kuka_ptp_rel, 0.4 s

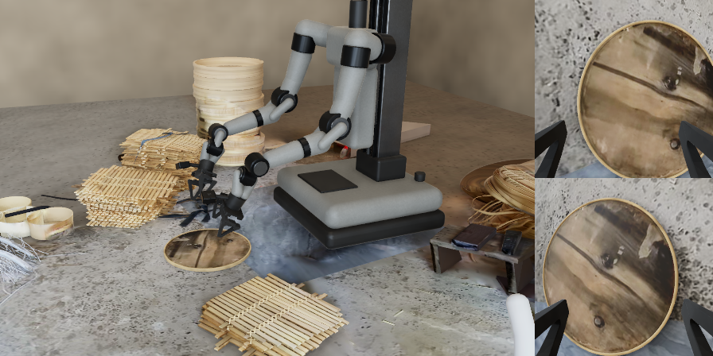R joints -10 3 0 -67 9 49 -23, 582 -135 157, 43 42 -80, 14 -90 -40, 89. L joints -8 -1 -1 -69 8 49 -14, 584 120 152, 45 -32 -83, -11 -95 31, 89. Torso joints 120. Base. Camera 1050 1686 908, -35 -87 -34, -93 38 0

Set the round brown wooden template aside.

R: PTP_REL {A1 -0.13, A2 0.00, A3 0.00, A4 0.00, A5 0.05, A6 -0.01, A7 -0.08}
L: PTP_REL {A1 -0.03, A2 0.00, A3 0.00, A4 0.00, A5 0.00, A6 0.00, A7 -0.11}
SET_torso({t1 -6.4})
SET_base({forward -0.2, left -0.6, turn_left 0.02})
